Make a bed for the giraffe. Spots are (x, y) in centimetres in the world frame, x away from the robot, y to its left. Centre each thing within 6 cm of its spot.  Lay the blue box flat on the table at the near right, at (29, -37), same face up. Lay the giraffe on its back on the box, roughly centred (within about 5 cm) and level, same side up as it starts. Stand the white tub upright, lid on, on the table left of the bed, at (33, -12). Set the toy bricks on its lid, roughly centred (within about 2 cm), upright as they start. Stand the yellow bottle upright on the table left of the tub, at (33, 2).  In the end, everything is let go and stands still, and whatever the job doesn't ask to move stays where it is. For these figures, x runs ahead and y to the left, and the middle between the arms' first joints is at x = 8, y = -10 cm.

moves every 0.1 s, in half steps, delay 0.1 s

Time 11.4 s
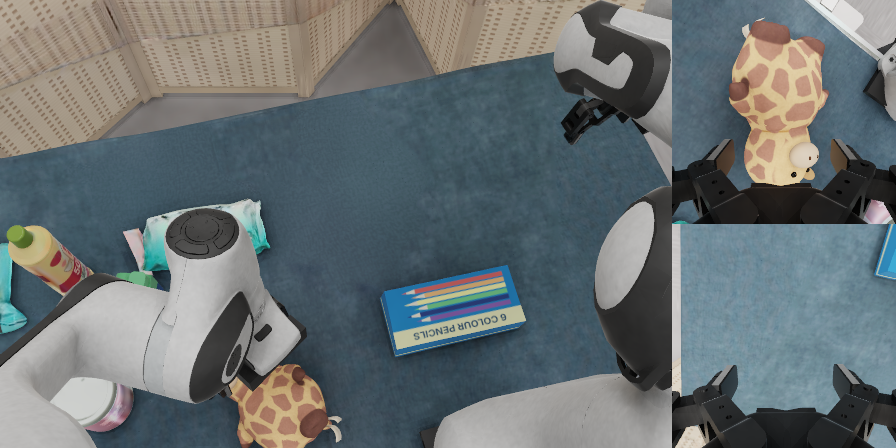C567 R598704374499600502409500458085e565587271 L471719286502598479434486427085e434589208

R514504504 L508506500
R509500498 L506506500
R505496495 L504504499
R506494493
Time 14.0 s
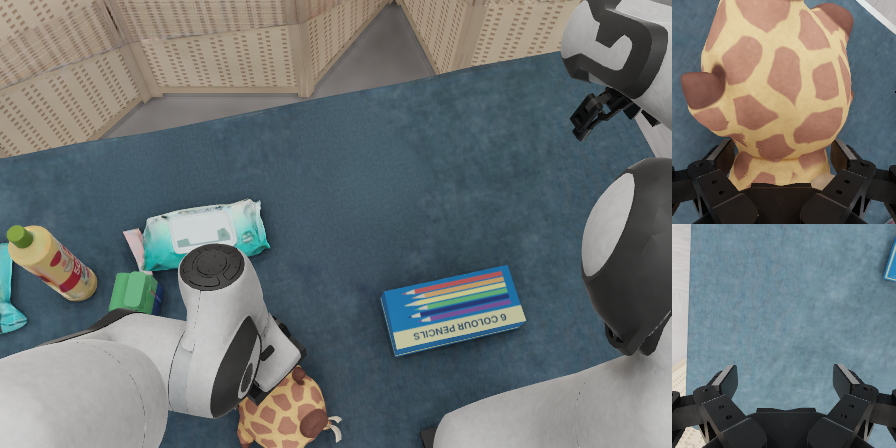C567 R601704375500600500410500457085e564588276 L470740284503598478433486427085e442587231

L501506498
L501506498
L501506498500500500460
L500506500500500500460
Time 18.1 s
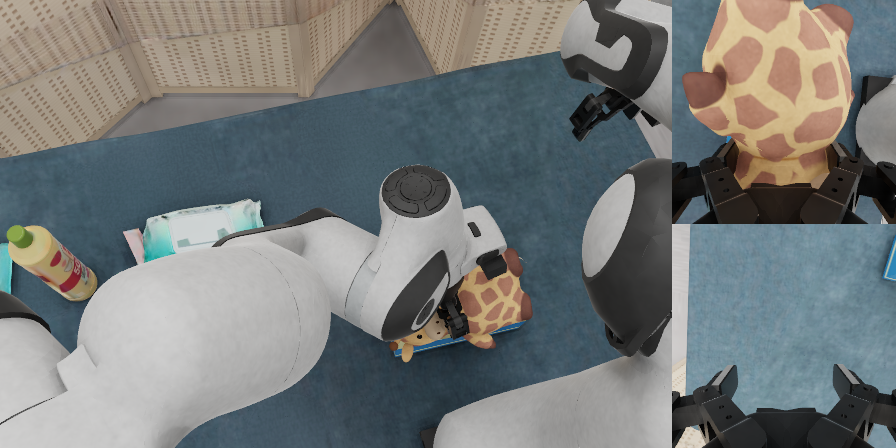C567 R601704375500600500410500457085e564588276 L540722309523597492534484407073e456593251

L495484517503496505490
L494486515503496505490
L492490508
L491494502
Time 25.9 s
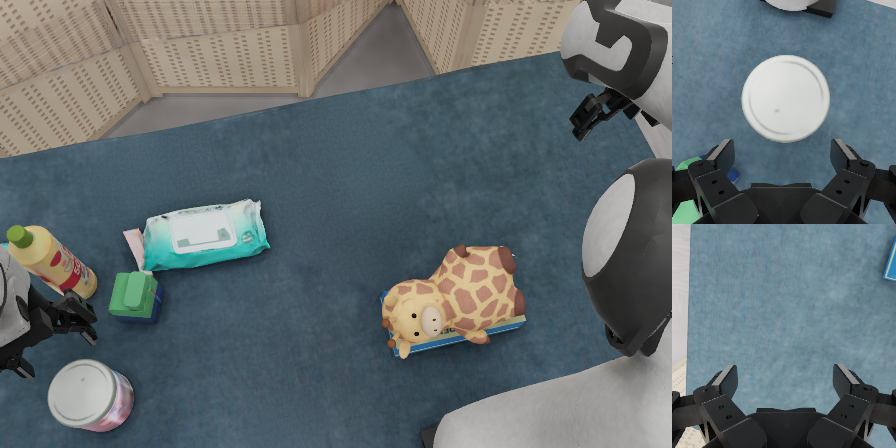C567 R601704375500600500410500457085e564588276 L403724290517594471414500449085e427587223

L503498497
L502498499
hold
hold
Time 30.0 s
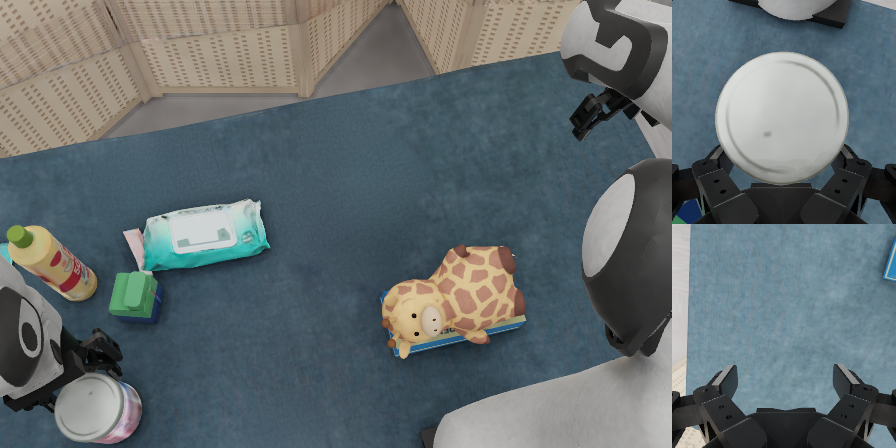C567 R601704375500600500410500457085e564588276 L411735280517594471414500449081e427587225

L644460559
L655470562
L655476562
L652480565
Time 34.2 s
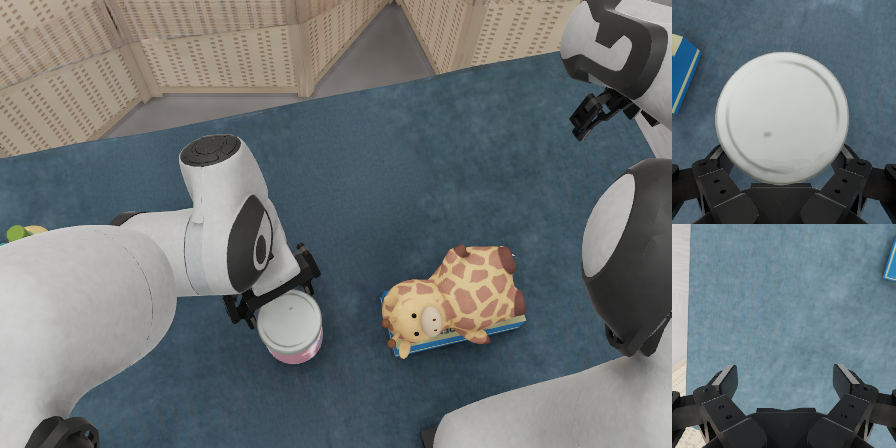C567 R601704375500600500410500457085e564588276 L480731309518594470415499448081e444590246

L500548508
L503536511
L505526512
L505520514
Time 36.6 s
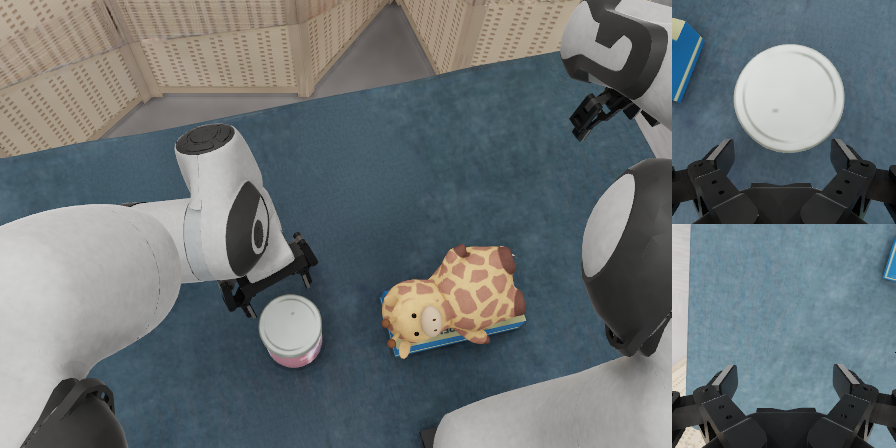C567 R601704375500600500410500457085e564588276 L479731314519594470414501450085e444591249

L414426496510516511500
L378446492515526512500
L343466491521538514500
L324480486526548513500
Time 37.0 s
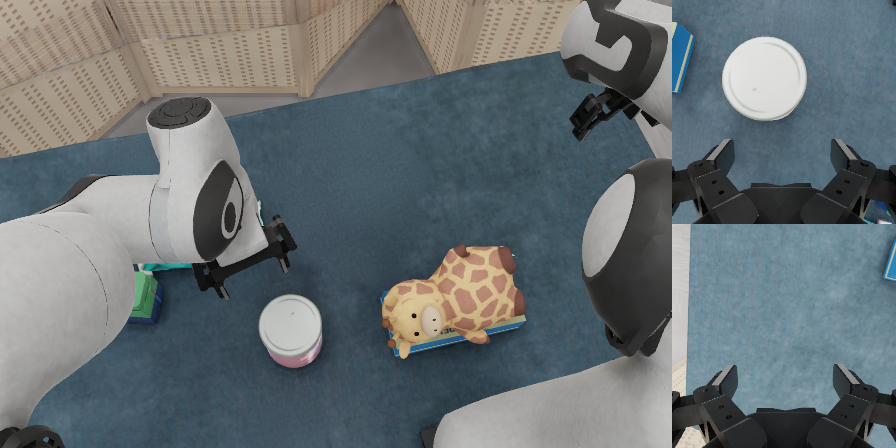C567 R601704375500600500410500457085e564588276 L468721318513596474409501458085e439588241

L320488485530554510500
L323494488535556507500
L333500489536554505500
L342506489534552503500
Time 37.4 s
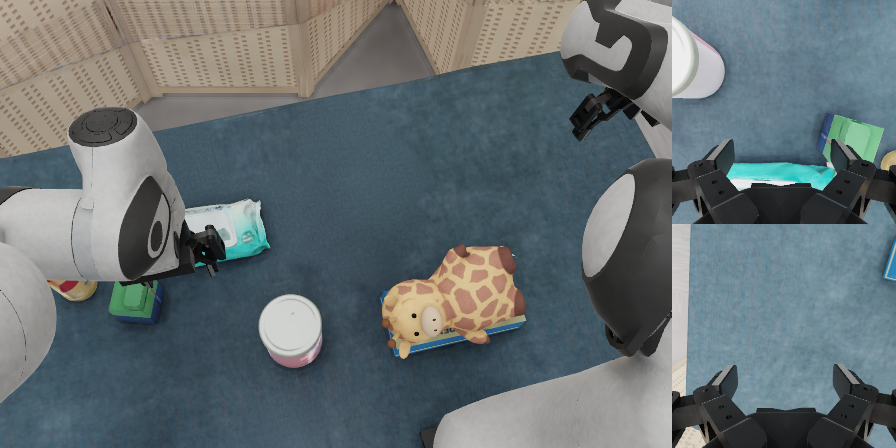C567 R601704375500600500410500457085e564588276 L440721319503599485401500483085e434587234

L377516488527540501500
L410522487520530501500
L456516488514520502500
L486510492510514503500
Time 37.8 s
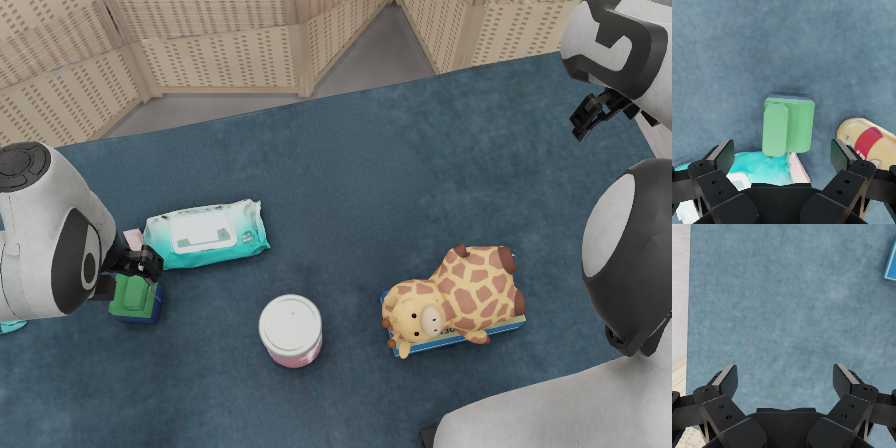C567 R601704375500600500410500457085e564588276 L420723319501600497400501502085e430587230

L501504496506508502500
L503500497503506503500
L503500497
L503500497
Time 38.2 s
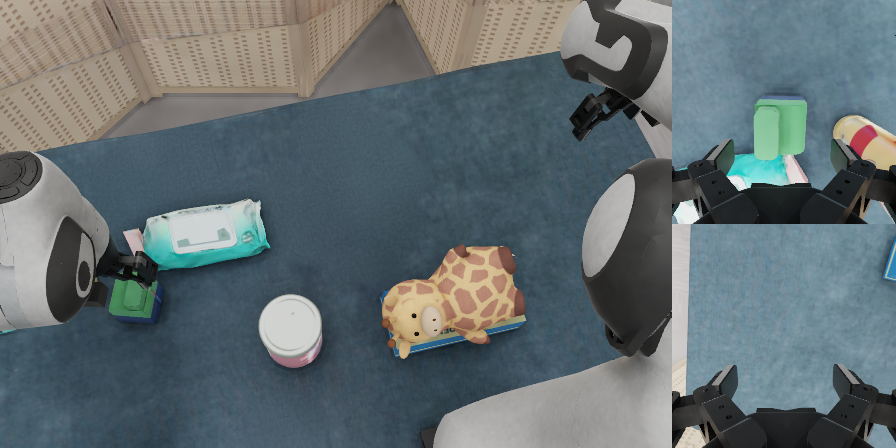C567 R601704375500600500410500457085e564588276 L418724318501600498400501505085e430587230

L503500495
L505500495
L505498495
L505496497
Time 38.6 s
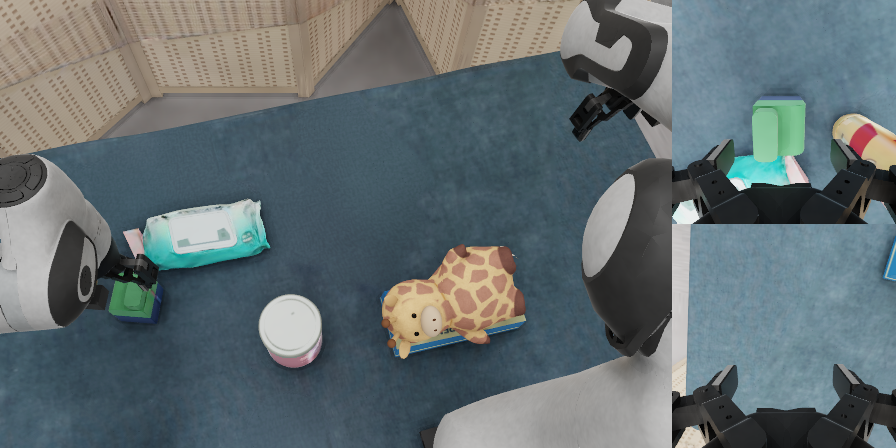C567 R601704375500600500410500457085e564588276 L418725318500600499400500507085e430587230

L502494499
L502496501
hold
hold
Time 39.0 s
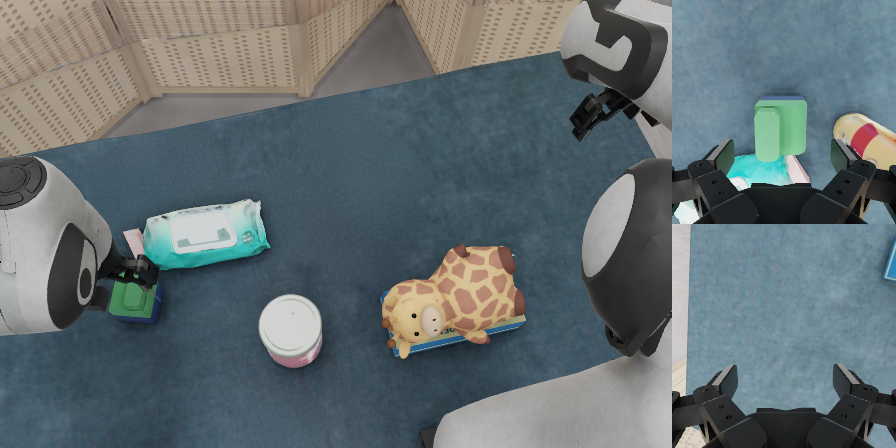C567 R601704375500600500410500457085e564588276 L419724318500600500400500507085e430587229

hold
hold
hold
L498526499
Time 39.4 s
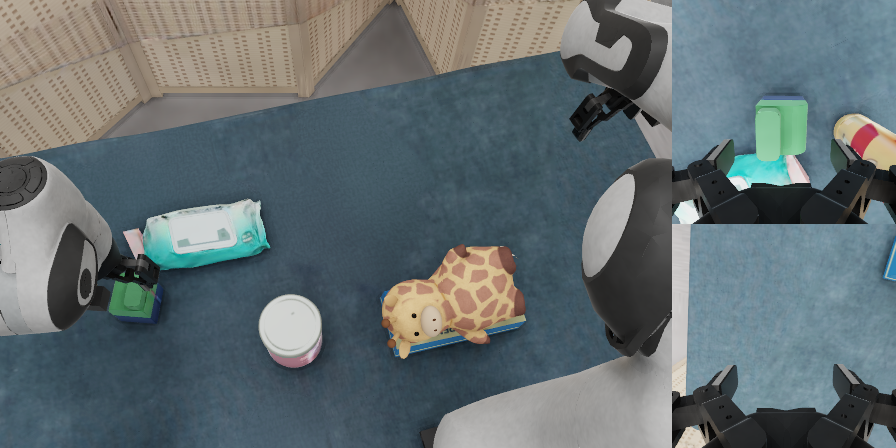C567 R601704375500600500410500457085e564588276 L419724318500600500400500506085e430587229

L498550499
L498572499
L498590501
L497594503
L496594507
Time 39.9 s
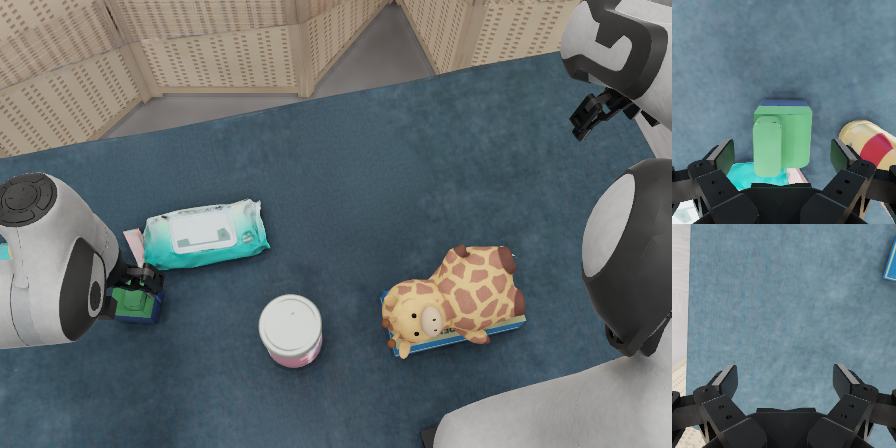C567 R601704375500600500410500457085e564588276 L419731317500600501400500505085e430588235

L494582509
L491570510
L491550512
L492532514
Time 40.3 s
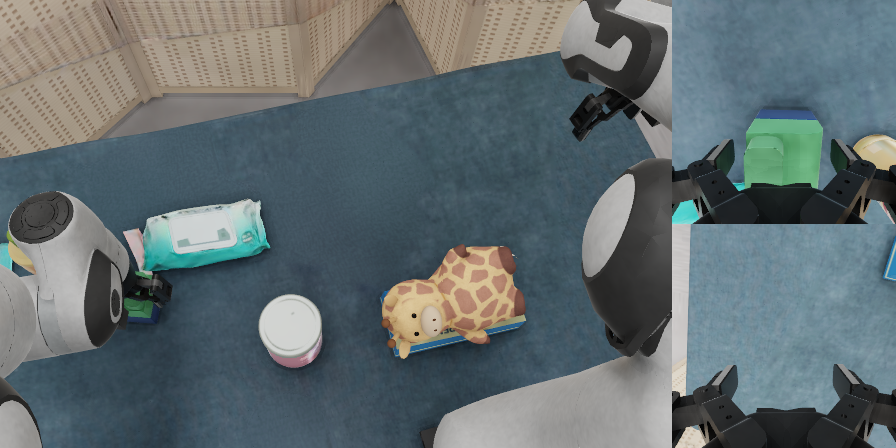C567 R601704375500600500410500457085e564588276 L419741316500600500400500505085e432589246

L493518517
L495512517
L496510515501504498460
L497512512500502500460
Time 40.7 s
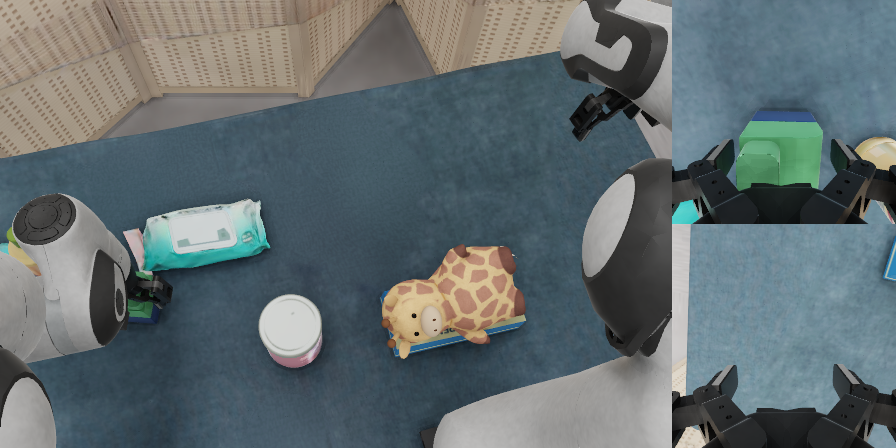C567 R601704375500600500410500457085e564588276 L419743317500600500400500505083e433590250

L496510507500502500460
L495508503500502500460
L496504501500500500460
L497504497498500499460
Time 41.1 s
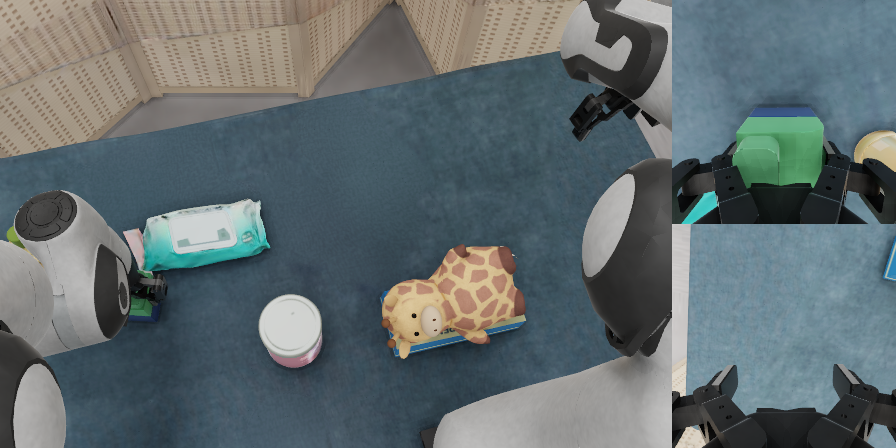C567 R601704375500600500410500457085e564588276 L419744318500600501400500506058e434591252

L497504495498500499460
L497504495498500499460
L497504495
L497504495
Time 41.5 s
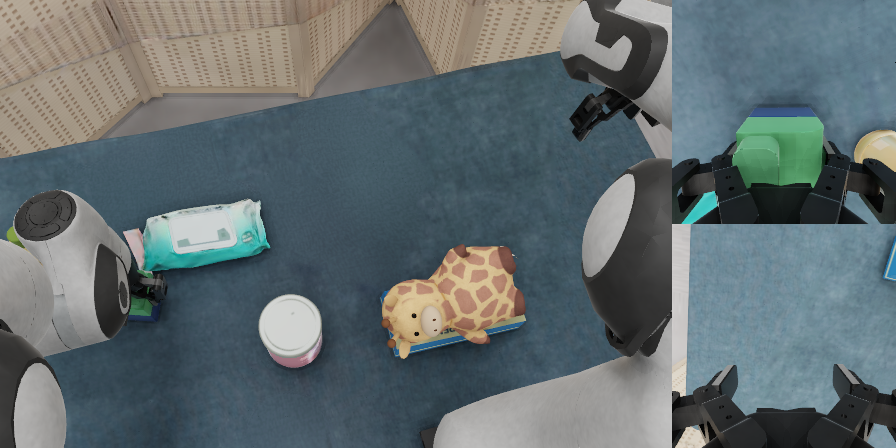C567 R601704375500600500410500457085e564588276 L419744318500600501400500507058e434591252

L497504495
L497504495
L497504495
L497504495
L497504495
L497504495
L497504495
L497504495
L497504495
L497504495
L497476495
L498448493
L511412480
L525380467
L559362443502494499490
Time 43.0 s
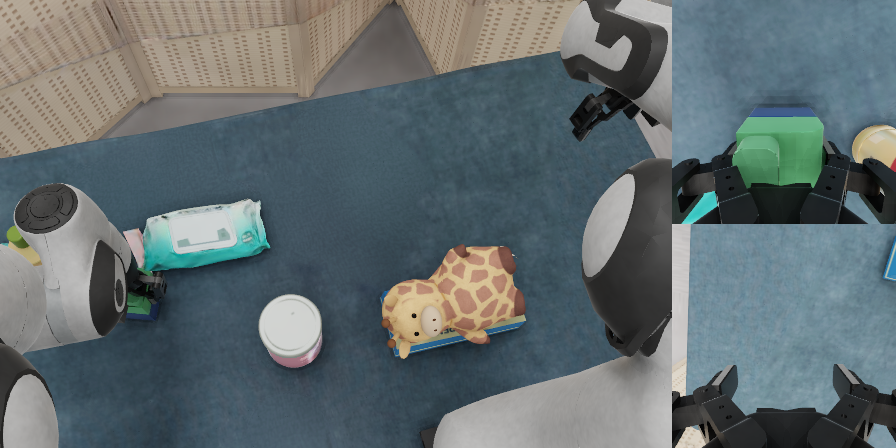C567 R601704375500600500410500457085e564588276 L419741319499600499400499509058e433590247

L585358421502494499490
L614376404504494499490
L631394396504494499490
L642416403504496501490
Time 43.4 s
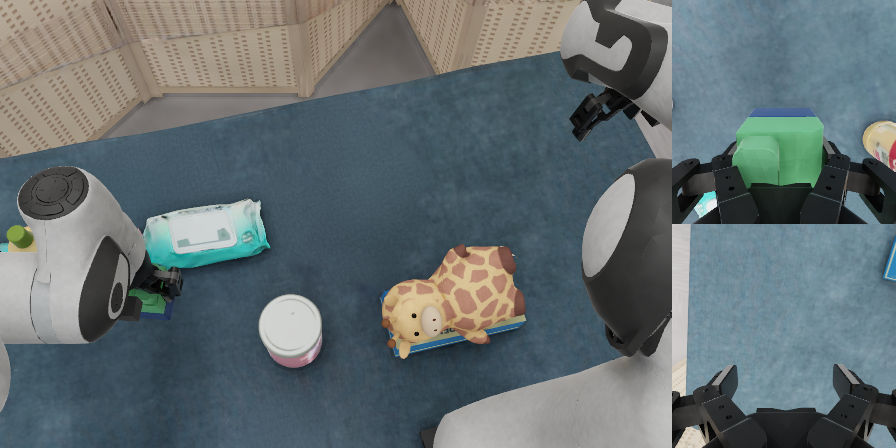C567 R601704375500600500410500457085e564588276 L432724313500600498400501508058e431587224

L649432413504494501490
L657446432502494501490
L658454449502494501490
L653466470500494500490
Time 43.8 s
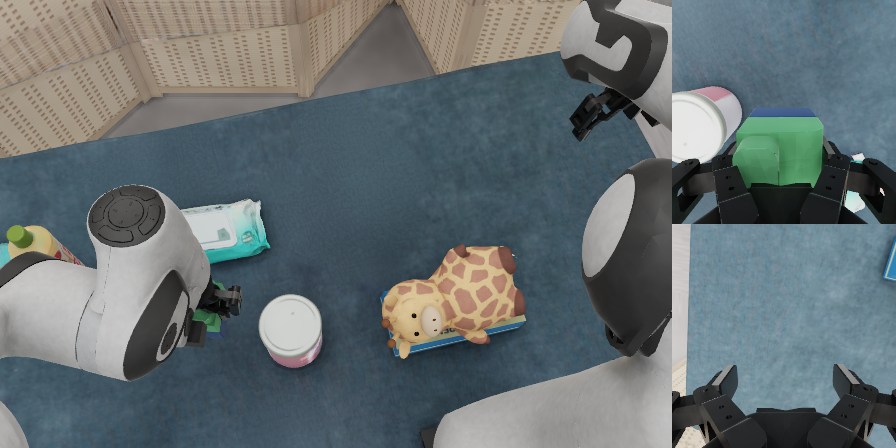C567 R601704375500600500410500457085e564588276 L456715304500600500400500509058e429589208

L648472488498492501490
L619482503498492501490
L594494512495492503490
L553502512493492502490
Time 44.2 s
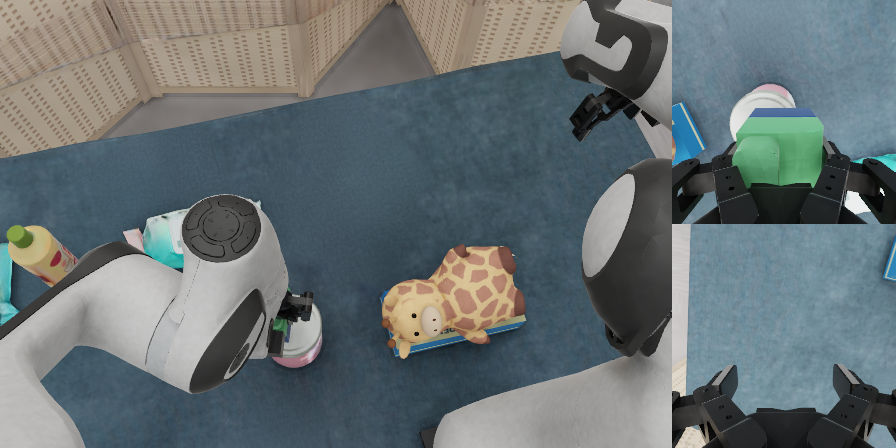C567 R601704375500600500410500457085e564588276 L480711303501600502400501510058e431588211

L525504509495492503490
L505502503495492503490
L498496499498492501490
L497492497499492502490
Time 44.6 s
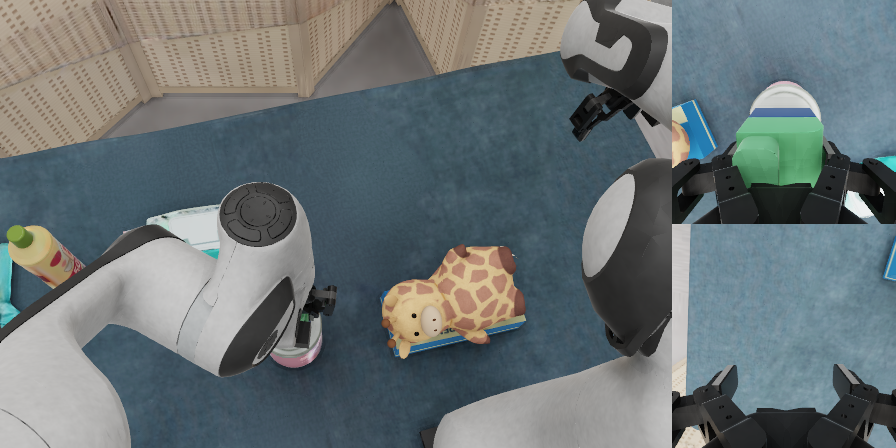C567 R601704375500600500410500457085e564588276 L484712304501600500400501510058e434587216

L495490497499492502490
L495490495499494502490
L493492494
L493492494
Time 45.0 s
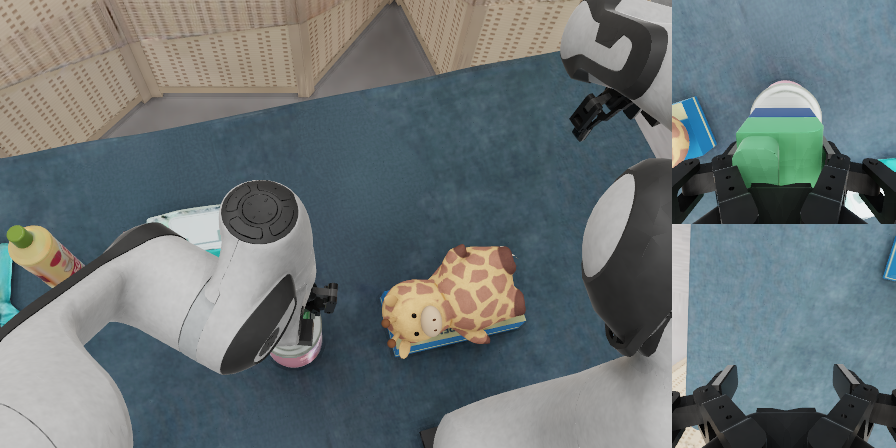C567 R601704375500600500410500457085e564588276 L484712305501600500400501507058e434587217

L495494495
L495494497
L496496499
L496498499
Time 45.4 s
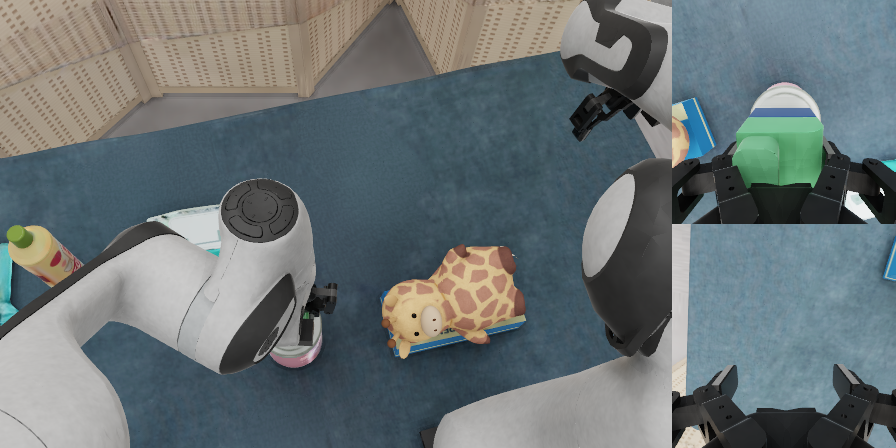C567 R601704375500600500410500457085e564588276 L484711304500600499400500506058e433587216

hold
L496502499
L499504498
L499504498
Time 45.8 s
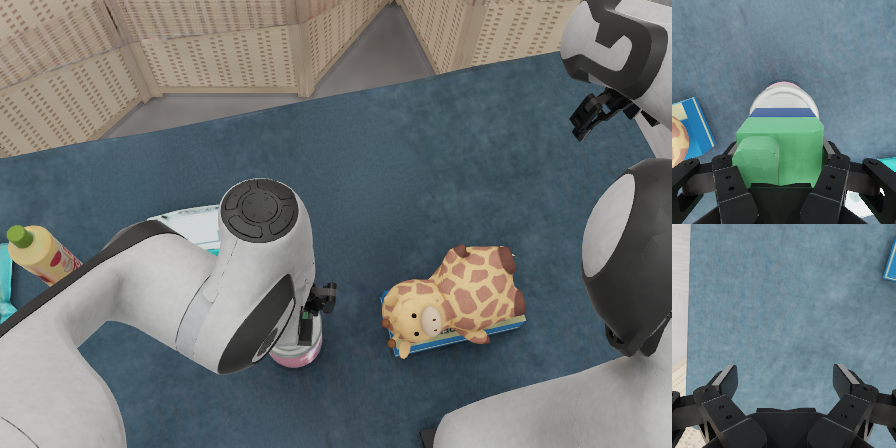C567 R601704375500600500410500457085e564588276 L483711304500600499400500506058e433587216

L499504498
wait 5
L500520500
L499542498
L501550498
L502552501
L505540505
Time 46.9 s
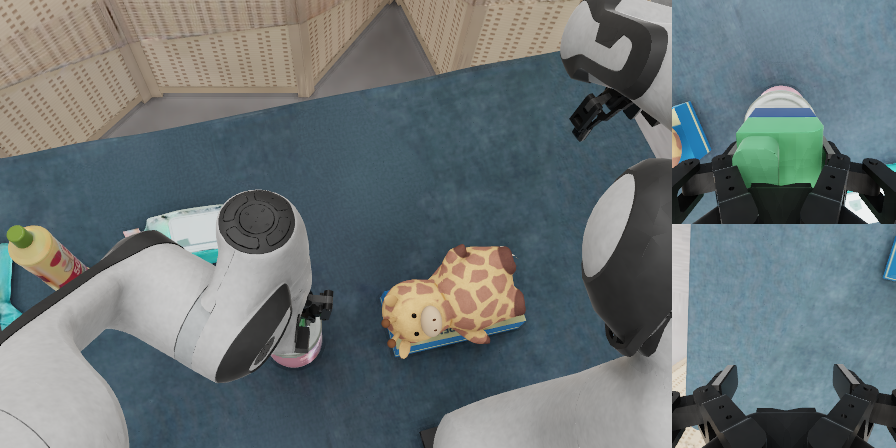C567 R601704375500600500410500457085e564588276 L482716302500600499400500506058e434587217

L508526508
L508516510
L508510510
L508508510502500499527
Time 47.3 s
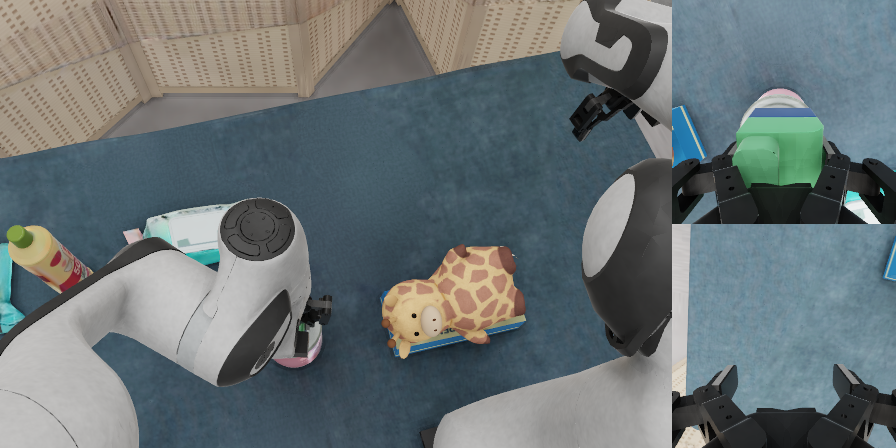C567 R601704375500600500410500457085e564588276 L482718302500600499400500506058e435587219

L508508510502500499527
L506508508502500501527
L505508503500500500520
L503506503500500500510
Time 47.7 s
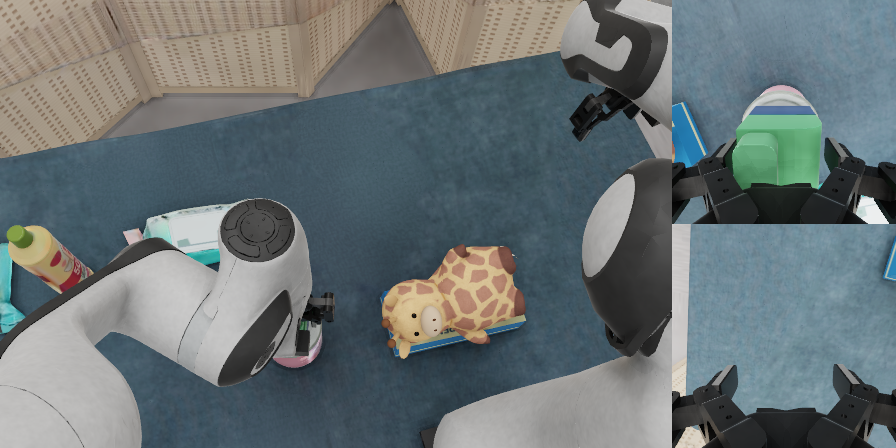C567 R601704375500600500410500457085e564588276 L482718303500600500400500506079e435587220

L503502503
hold
hold
hold
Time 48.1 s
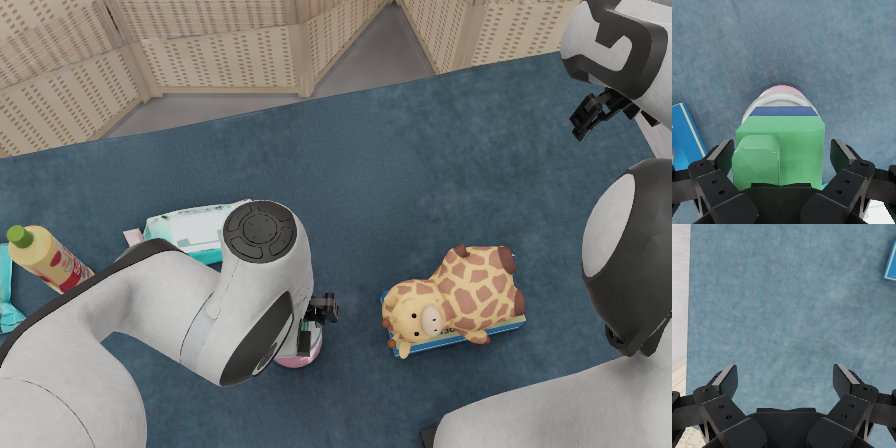C567 R601704375500600500410500457085e564588276 L483719303500600500400500506084e436587221

hold
hold
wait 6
L499468498
L499438498
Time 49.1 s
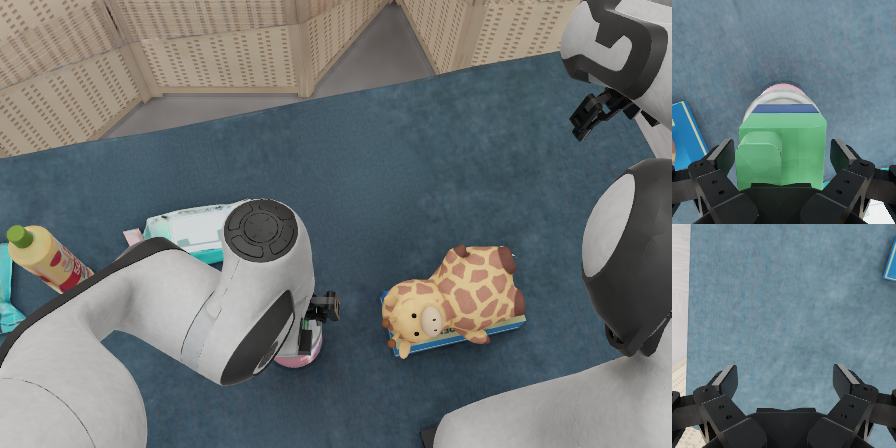C567 R601704375500600500410500457085e564588276 L483719304500600501400500506084e435587220

L497402497
L495376497
L471376501500494500500
L446390502500490500500
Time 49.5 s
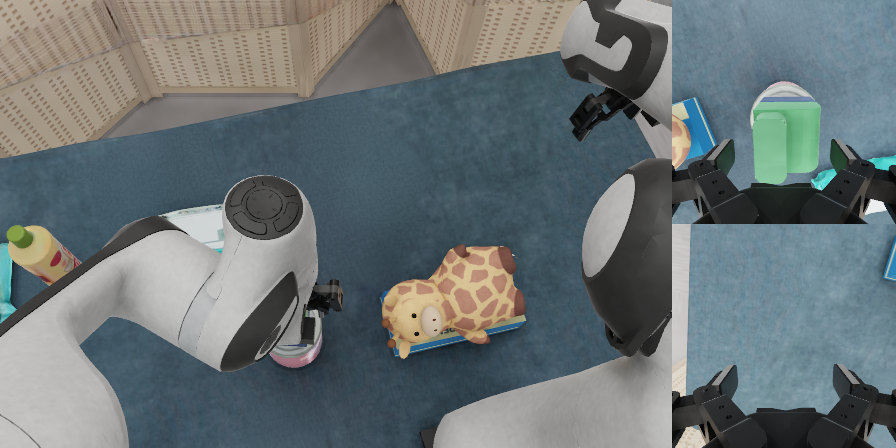C567 R601704375500600500410500457085e564588276 L484708305499600499400499506084e433588215

L395414514496482499500
L356432522496478499500
L326448531494474498500
L316458532492474498500
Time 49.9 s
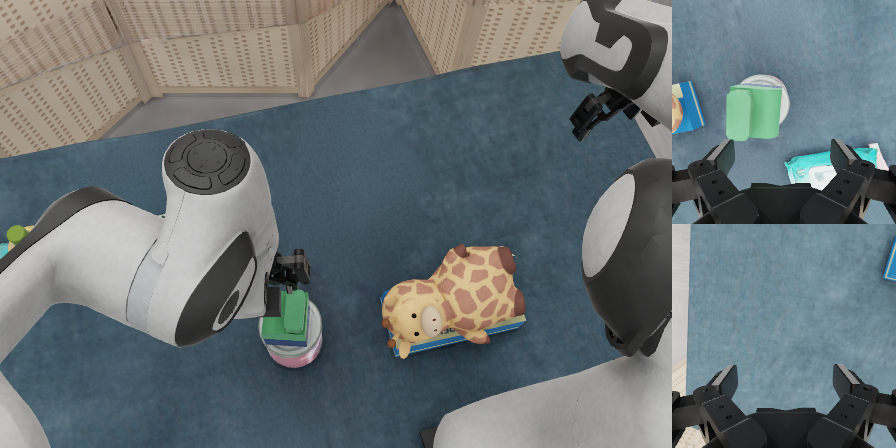C567 R601704375500600500410500457085e564588276 L470695308500600498400500495084e429590206

L316466532492472498500
L320472531490472497500
L324478532490470497500
L325484536488470497500
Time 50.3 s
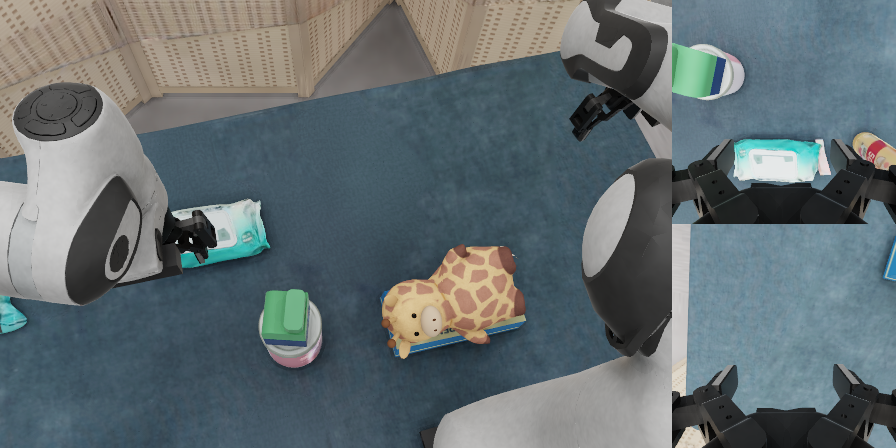C567 R601704375500600500410500457085e564588276 L442690314502600495403501476084e428590204

L324492540488472497500
L323498544486472498500
L325506545486476498500
L327510545486478498500
